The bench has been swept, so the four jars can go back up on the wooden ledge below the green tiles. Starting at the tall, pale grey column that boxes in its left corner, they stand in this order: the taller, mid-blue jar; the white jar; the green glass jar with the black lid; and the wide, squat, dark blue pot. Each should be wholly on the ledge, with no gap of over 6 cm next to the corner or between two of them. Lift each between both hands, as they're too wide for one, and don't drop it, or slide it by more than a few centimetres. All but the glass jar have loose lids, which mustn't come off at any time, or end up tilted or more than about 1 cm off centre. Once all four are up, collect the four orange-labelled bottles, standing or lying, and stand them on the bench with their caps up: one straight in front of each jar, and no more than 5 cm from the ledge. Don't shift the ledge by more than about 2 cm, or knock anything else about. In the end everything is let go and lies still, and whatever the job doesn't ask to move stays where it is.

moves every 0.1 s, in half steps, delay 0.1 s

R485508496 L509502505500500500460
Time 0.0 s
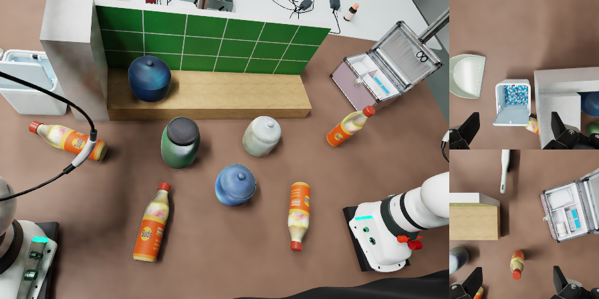C560 R663576424501600503598498520090e679532308 L409587411497600500599503513090e416536293

R472514491 L518502506500500500460
R435532476 L542508517502500501460
R412542463502498501500 L557510524504502505460
R393554453505492504500 L569516525505504509460
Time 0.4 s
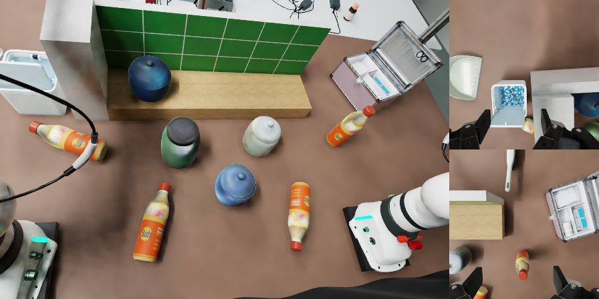C560 R651582420501600502598499521090e679532304 L417589414496600501599504512057e417537294

R392558450507486508500 L571518522507506513460
R392560447509478512500 L569526515511508519460
R392558447512472514500 L571530512513510523464
R391558449512468517500 L569536502513512525474
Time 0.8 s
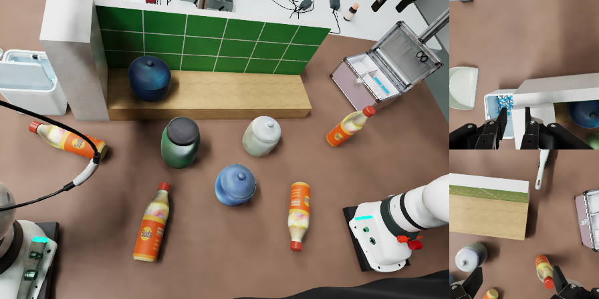C560 R628594409493599508593504537090e679532295 L433594418484598509599516506017e421537294

R391558449514466518500 L564536496515514527484
R387560456514466518500 L559544489515516529494
R385560462514466518500 L558546484517518531500
R383560468514464518500 L553550477516520532500
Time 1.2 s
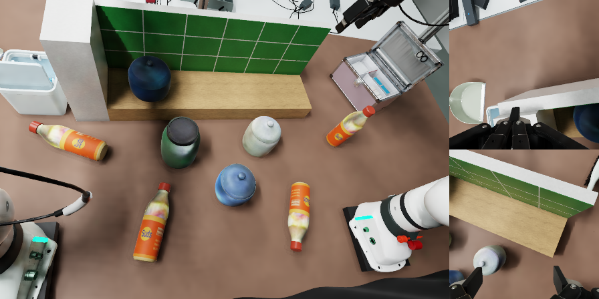C560 R604606399478597513580510560090e680532289 L446602416466592521593536496000e425535289

R383558475514464518500 L548550474514522534500
R379560480514464518500 L541554466513524535500
R378560485511464519500 L541554463513528535500
R379558490511464519500 L534554458508532532500
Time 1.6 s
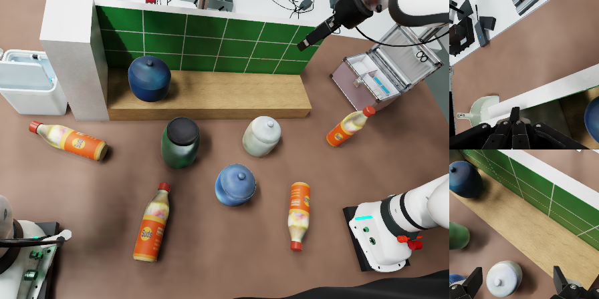C560 R579618394462591514559512580090e676532295 L457614409450578537579559483000e428534284

R376556493513464520500 L532554459505536529500
R372554495513466520500 L528556461503540522500
R374556497511464519500 L527560458501544518500
R375554502512464517500 L521560456497550508500
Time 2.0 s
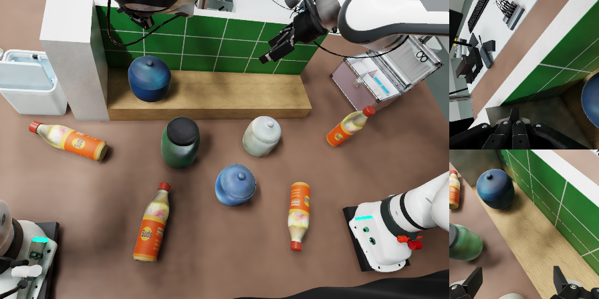C560 R553631392448585510534510594090e665535308 L464626401450569553559572463000e429533277

R374552504513464520500 L519560456494554501500
R374554504513466520500 L509562456493556492500
R374554504511468519500 L503566454494554488500
R373554511509474515500 L497568455495544486500
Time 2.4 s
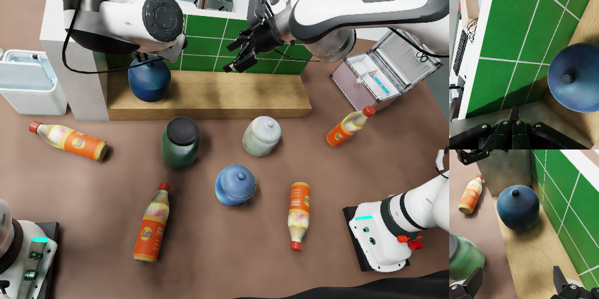C560 R528643392436577502508504600090e650544324 L468639391477572565542568439000e426532267

R373552511507480510500 L491566455498534486500
R382550513505488506500 L488560460499518492500
R389546510502494504500 L482554464501510496500
R421530510 L484536478
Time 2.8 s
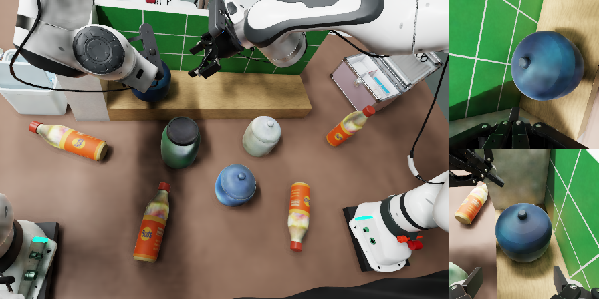C560 R502655394432573498497501600090e636558336 L465653382492574566535564432000e425532265

R450518509 L491526485
R484502505 L494508498
R494498501
hold
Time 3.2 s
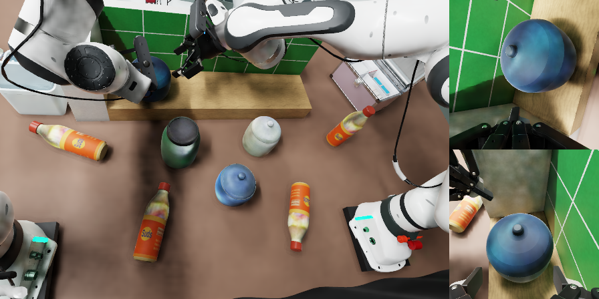C560 R497656395432573498497500600090e631564338 L464655381493574567535565432000e425532267

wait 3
R498510499 L500512500
R498522499 L500522500
R496548499 L501546506
R494566501 L501558511
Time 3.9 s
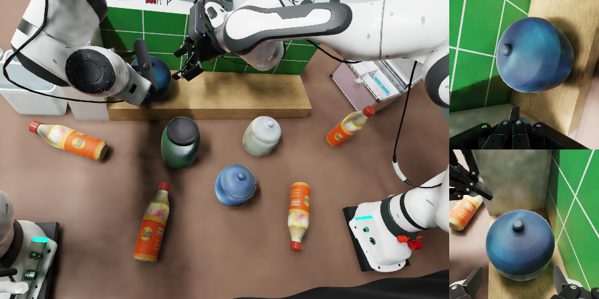C560 R498661394432574498497501600090e630567339 L464659380493574567535564432000e425532272

R490578500 L503572512
R490576503 L503572512
R488558503 L501556511
R489544501 L503542510
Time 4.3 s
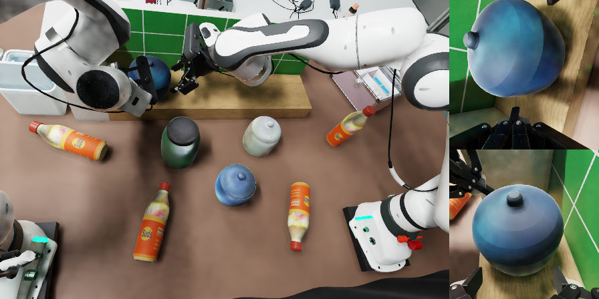C560 R496678394433574498497501600090e626575343 L464675382493575566535564432000e426535286

R484520501 L508520509
R482508501 L515510509
R482500501 L515502509
R487500497 L511500509
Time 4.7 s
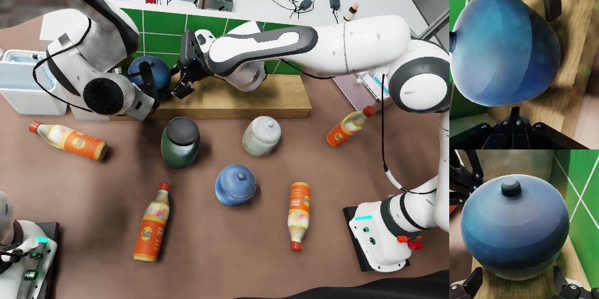C560 R493680394432573498497501600090e624579344 L466677384493574567535564432000e426536291

R490500497 L510500507
R488498496 L514500508
R485498493 L517500508
R481498488 L521498509
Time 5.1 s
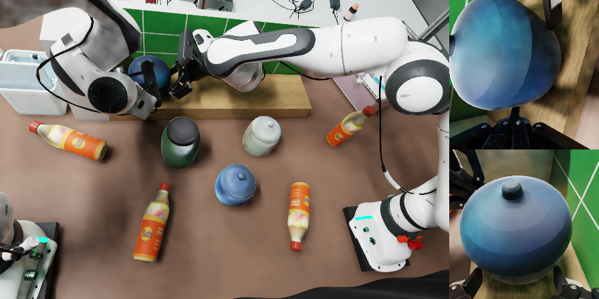C560 R493681395432574498498500600091e623580343 L466677385492574566536564432000e427536292

R483496487 L521492509
R483492487 L521488509
R484480488 L522476507
R485468486 L522464507
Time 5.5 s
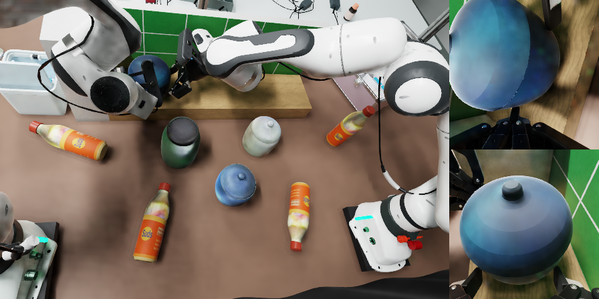C560 R492680395433574499498500600091e623579342 L466677385491575566536564432000e427536291

R484456485 L522454507
R483454482 L522454504
R483466482 L520466503
R483474482 L520474503
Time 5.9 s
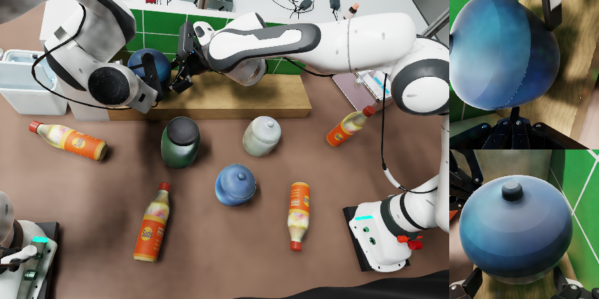C560 R492673395433574499498500600091e624576341 L466670385491574566536565432000e426535286

R483486482 L522484504
R485488483 L522488504
R485490483 L522490504
R485490483 L522490504
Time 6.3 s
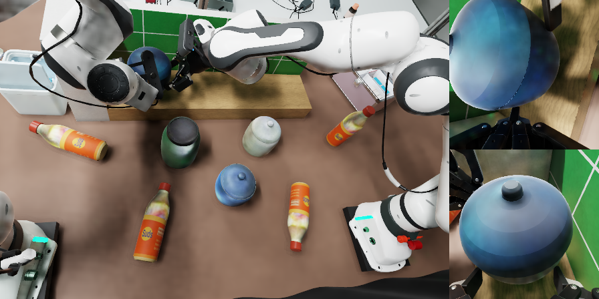C560 R493673395433574499498500600091e625574341 L466669385491575566536564432000e426534284

R485490483 L522490504
R485490483 L522490504
R485490483 L522490504
R485490483 L522490504
R485490483 L522490504
R485490483 L522490504
R485490483 L522490504
R485490483 L522490504
R485490483 L521490506
R487486480 L525486504
R490482480 L527482501
R504474475 L540474498
R514470473 L549468495
R534474476 L571472499502506497500
R546478483500500503500 L582478505502506497500
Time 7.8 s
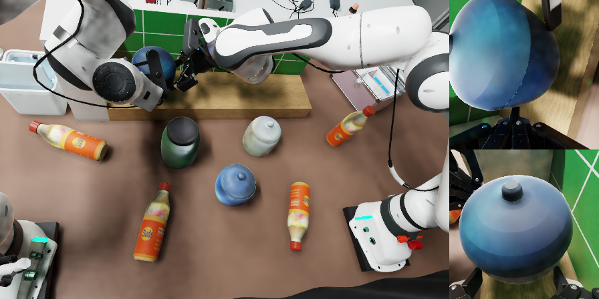C560 R498669394433574499498500600091e629569341 L472666383492575566535564432000e427534283

R557486488500502503500 L593486513501506498500
R560488491499504504500 L595492518501506498500
R560490491499504504500 L595494518501508498500
R559490492 L594494519501510498500
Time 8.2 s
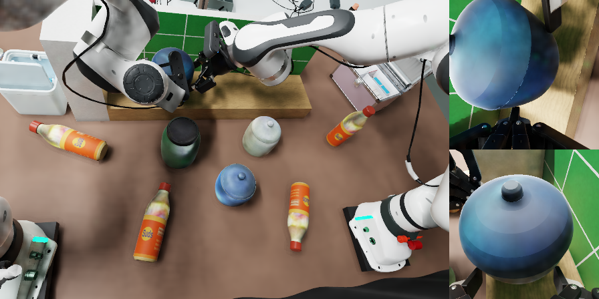C560 R514669395433574501502500600091e638561342 L487665385494574567533564431000e430536288

R559488492500504503500 L594494519501510498500
R559490492498504503500 L594494519501510498500
R559488489499504504500 L594494519501508498500
R557488491499504504500 L593494516501508498500
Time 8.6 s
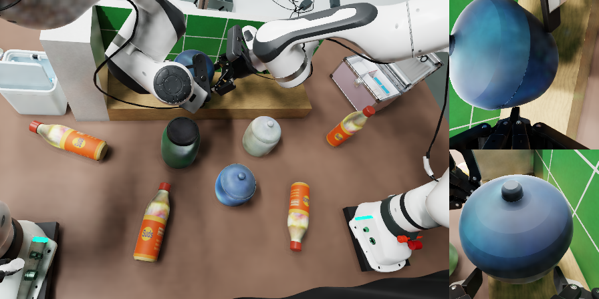C560 R530670397433574504506500600091e648555342 L502665388497574567530564430000e433539296

R557488491500504503500 L592494518501510498500
R556488493499504502500 L593496516500510497500
R556488493499504504500 L592494518500510497500
R558488494499504504500 L595494518501510498500
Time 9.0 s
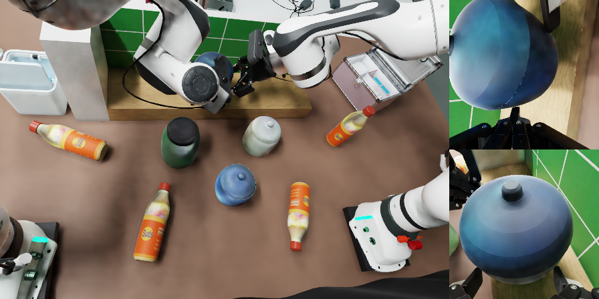C560 R547670398433574509512500599091e658550341 L520666392501575566526564428000e438544304

R558490494499502504500 L593494516501508498500
R555488494500502503500 L593494516501508498500
R555488494499504504500 L593494516501510498500
R555490494499504504500 L593494516501510498500
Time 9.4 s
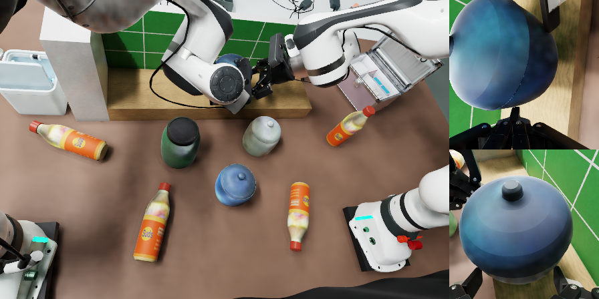C560 R563670400434574512517499599091e665545338 L535666395504575567522564427000e444551311

R555490494499502504500 L593496516501508498500
R555488494499502504500 L592494515501508498500
R555488494499504504500 L592494515501510498500
R553490493499504504500 L592496515500510497500
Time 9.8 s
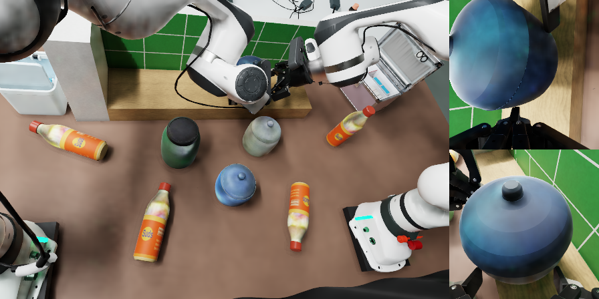C560 R577670401434574515521499598091e670541332 L549666397506574566520564426000e450558316

R554490496500502503500 L592498515501508498500
R554492496499502504500 L593496513501508498500
R552492497 L593496513501508498500
R552494497499500504500 L595496515501508498500
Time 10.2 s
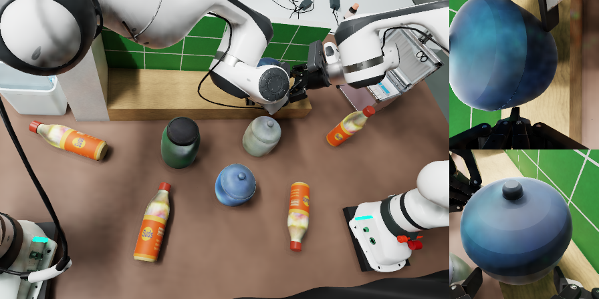C560 R593670403435574517525499597091e672538325 L564667400509575566517564425000e458567320

R550500503 L591502519501506498500
R548506504 L589508518
R531516509 L571516522
R516522512 L556520525
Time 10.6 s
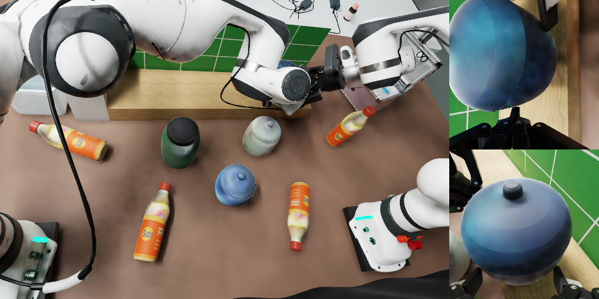C560 R607672406435574518526499596091e675537324 L579670403510575565516564425000e466578322

R493524510 L533520523
R481522505 L521516519
R474514501 L514508511
R472510496 L514504508
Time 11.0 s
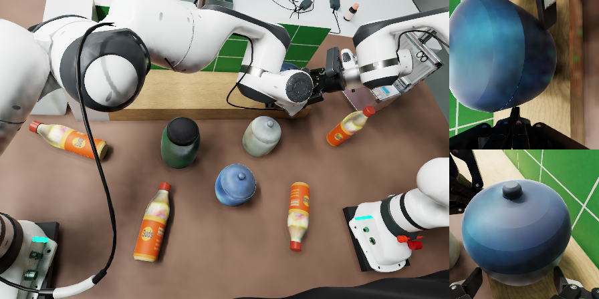C560 R608677409435574518526500597091e677539330 L580675407509575565516563424000e470586322

R474508495 L515500507502504497500
R476508495 L515500507502504497500
R478508493 L515502504502504497500
R482510491 L513502503504504498500
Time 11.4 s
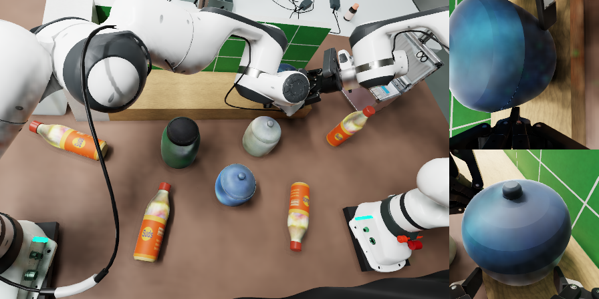C560 R608679410435574518526500597091e678541334 L580677408510575565515563424000e470587323

R486506492 L507502500
R490504493 L501502498
R500500493 L491500495
R510498493 L483498492
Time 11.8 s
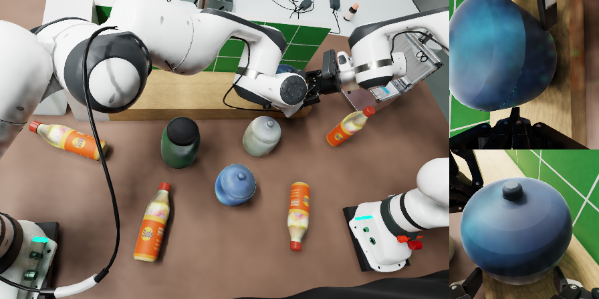C560 R608680410434573517525500597090e679542335 L580678408511575566515564425000e469586323

R511498496 L485496493
R507498498 L492498497
hold
hold
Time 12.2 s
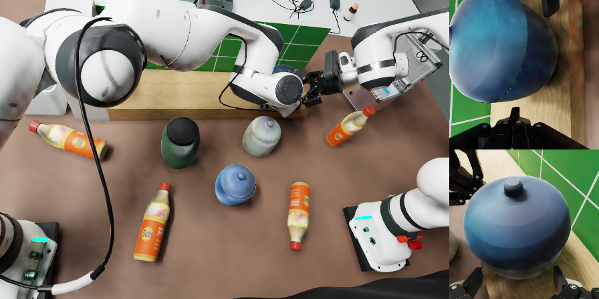C560 R609680409434573517525500597090e679541334 L578677407511574566515564425000e468584323

hold
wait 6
R504486498 L499490489
R508474496 L497478478
R513440483 L489452449
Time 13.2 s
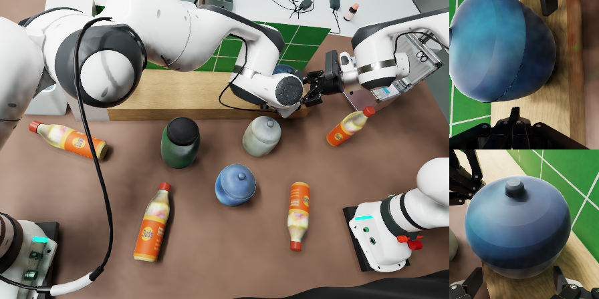C560 R610678409434573517525500597090e677539328 L578676405512574566515565425000e467580321

R515416471498498499500 L483434427500496500500
R504406442498486499500 L474424402499488502500
R488412423498474499500 L472426392498480506500
R472438405498464499500 L468440384498472509500
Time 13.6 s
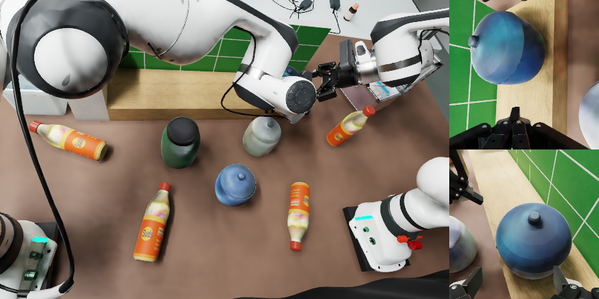C560 R610660399433573511515499599090e671534308 L574661387506574567520565426000e464567314

R462452402498458499500 L470448381500468510500
R446476396498454499500 L468462377500468510500
R444486399498454499500 L467470376498466509500
R441496399498454499500 L462480375498466509500
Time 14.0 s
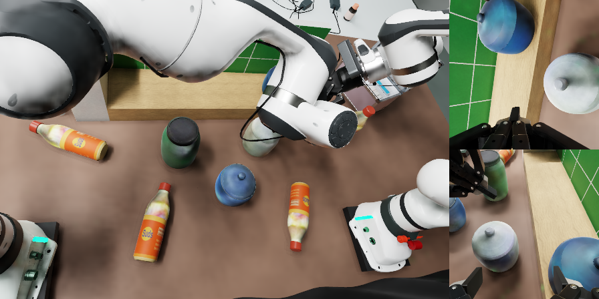C560 R599654375434574485477499597090e666533292 L566651359483573566535567434000e467558301

R440502401500454497500 L462486375498466509500
R438506404500456497500 L465496372498466509500
R435512404500456497500 L465504372498468509500
R435516407498454499500 L466514373498468509500
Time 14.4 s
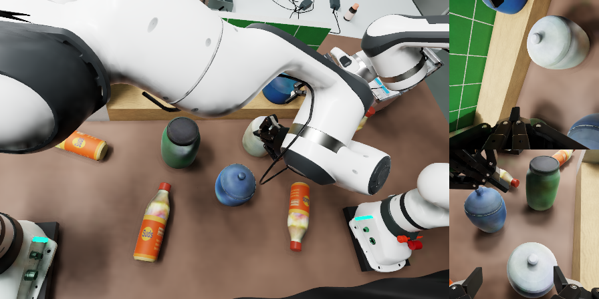C560 R587655356442575467450499587090e665533292 L559650335465572560545569443000e471558294

R433520410498454499500 L465520375498466509500
R433522413500460500500 L465526375498468509500
R431524412501466498500 L467530376498474509500
R438526417501478498500 L468532384499484504500
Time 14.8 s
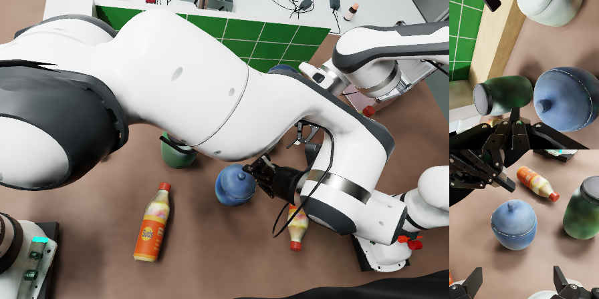C560 R572660334456575451425500566090e664533301 L551656307448569551552572455000e477561287

R439524425500490497500 L470530394499492502500
R458518453 L478522427
R470510470 L484514455
R489502491 L495506484
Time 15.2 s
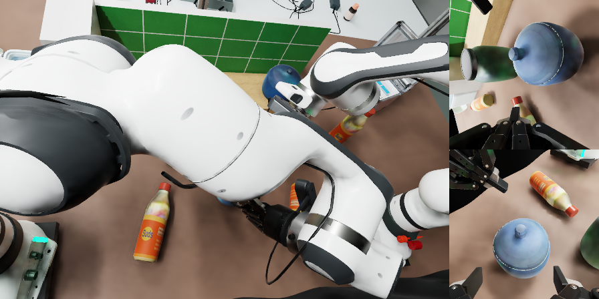C560 R564663325458576450423500564090e663534305 L547660294447569550553573457000e479562284

R495500496 L498502493
hold
hold
R499512502 L501512498
R499526502 L502526501
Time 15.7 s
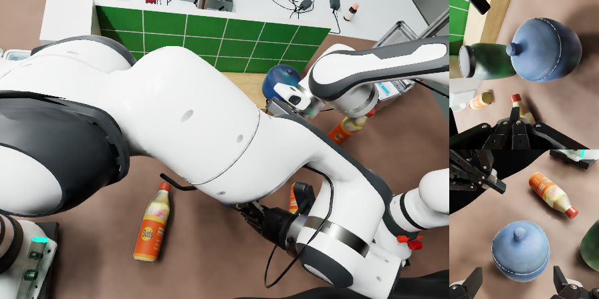C560 R564664325458575450423500564090e663535310 L547661293447569549553572456000e480563284

R498560499 L504560505496500502500
R498582496 L505584509
R495596494 L507598510
R494594498 L510594510
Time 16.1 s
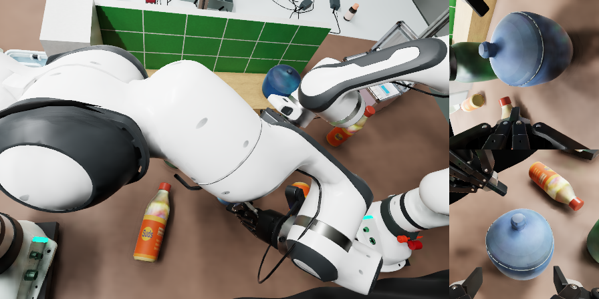C560 R564679323458575449423501564090e661540323 L547676295446570548553572455000e483568286

R491574498 L510572507
R492558497 L508556506
R492528494 L507528510
R490512490 L507512513
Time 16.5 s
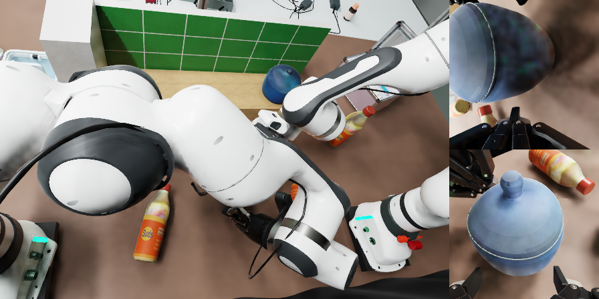C560 R563691322458575449423501564090e657548338 L548688296446569548553572455000e487575287

R489500489 L509500515
R489500489 L507500513
R491500488 L507502513
R493500487 L507504513
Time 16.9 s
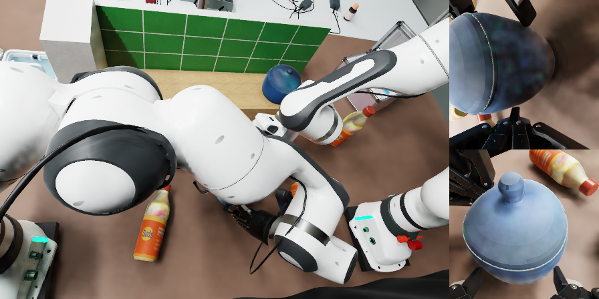C560 R561691321458576450423500564090e656549339 L549688299446570548553572455000e487576288

R493500482 L509502517
R493500477 L509502522
R493496477 L509498522
R493492477 L510494520
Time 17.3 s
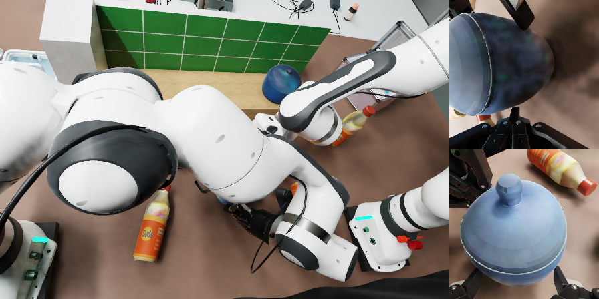C560 R560691321458576451424500565091e656548338 L549688299446570547553572455000e487576288

R494480478 L510482520
R494468478 L510470520
R493456477 L509458522
R493456477 L507456520
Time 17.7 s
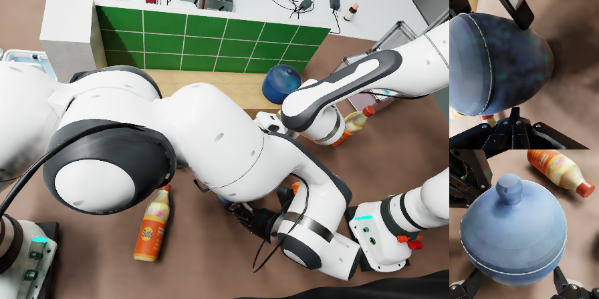C560 R561687321458577451424499565091e657546335 L549684299445570547553572455000e487575288

R493468477 L507468520
R493476477 L509478522
R493486477 L509488522
R493490477 L509492522
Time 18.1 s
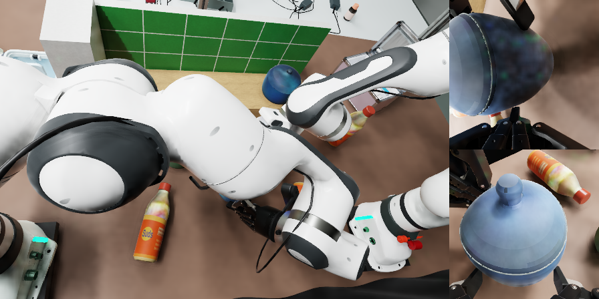C560 R561684321458577452424499565091e658543331 L549680299446570547553572455000e486572287

R492492474 L508494519
R492492474 L508494519
R493492477 L507494520
R493492477 L509494522
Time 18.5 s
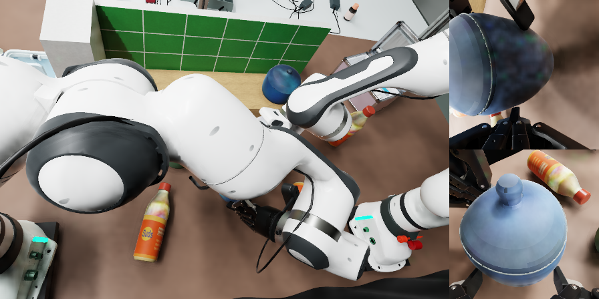C560 R561683321458577452424499565091e659542328 L549680299446570547553572455000e485571287

R493492477 L509494522
R493492477 L509494522
R493492477 L509494522
R493492477 L509494522
R493492477 L509494522
R493492477 L509494522
R493492477 L509494522
R493486477 L509488522
R491480478 L507482523
R491462478 L506466522
R490450477 L506454522
R489432479496500502500 L503436522
R487424480 L501426526503506500500
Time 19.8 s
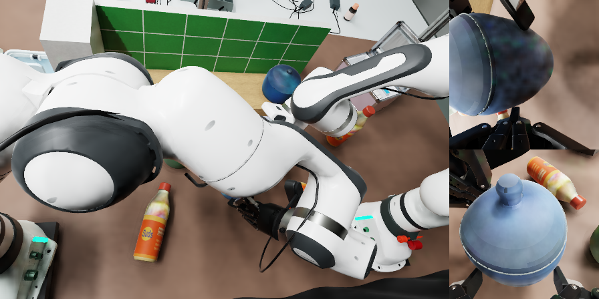C560 R560674321457577452425499566091e661538318 L549670299446570547553572455000e482566286

R482416484496504502500 L494418531503510500500
R478414486496506499500 L489416534501512498500
R472416491494510501500 L482420539501514498500
R468418493494510501500 L479424544501516498500
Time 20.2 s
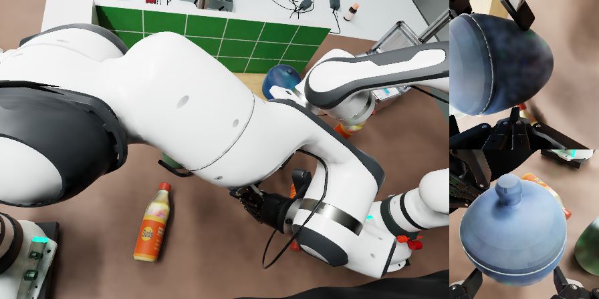C560 R557658324454577456429499571091e663534300 L544654303449569550549572451000e473556285

R460426500495510504500 L472432549504516498500
R455428503496510502500 L468436551502516497500
R448436508494510501500 L463442558501516498500
R446442511494510501500 L461448561500518497500
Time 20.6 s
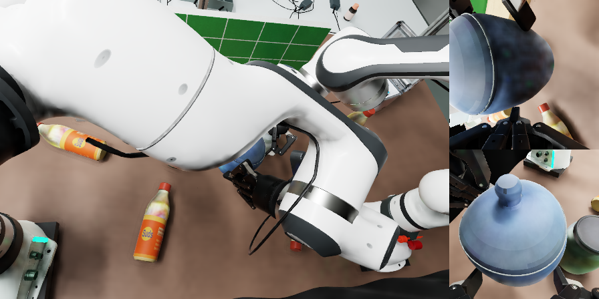C560 R550646330450577460437499577091e663533295 L535641310453569555544572447000e459545281

R439452516494510501500 L457458563502518497500
R434458517496510502500 L454464566502518497500
R431464518496510502500 L452470566502518497500
R431468520496510502500 L454474566501518496500
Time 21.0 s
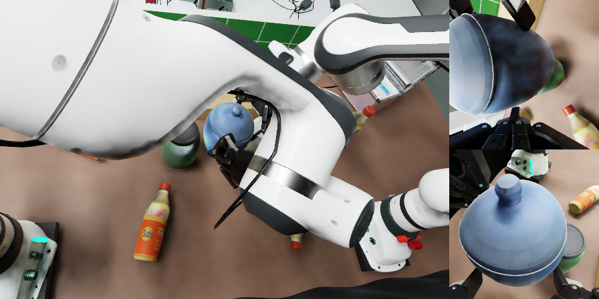C560 R540639338446576465445499583091e663534304 L523635320459569560539572443000e443536272

R429476521496510502500 L453480567501518496500
R426480521496510502500 L452484566500516497500
R427484522496510502500 L453490567500518497500
R427486522497510500500 L456492567501518496500
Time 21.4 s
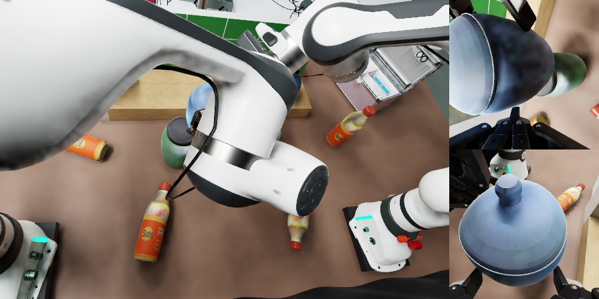C560 R528637348443576470453499588091e661538319 L510633331465570562534572439000e430533260

R426490524497510500500 L454496566502518497500
R425492523499510502500 L454498566502518497500
R428498525498510503500 L459502567501518496500
R428500525498510503500 L460502568501520496500
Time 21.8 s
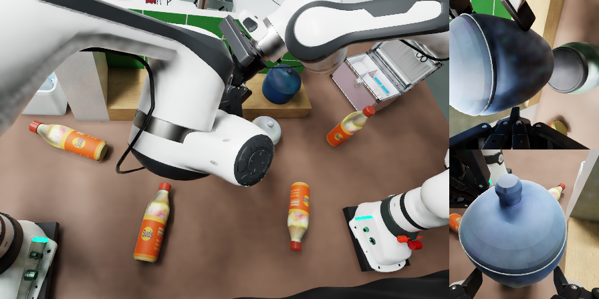C560 R517639358440576475461499592091e655544330 L497635343471570565528572436000e421533252

R428504525498510503500 L462506566502520497500
R428508525499510502500 L463510565502518497500
R429514526499512502500 L466514564501518496500
R429516526499512502500 L467518566501518496500
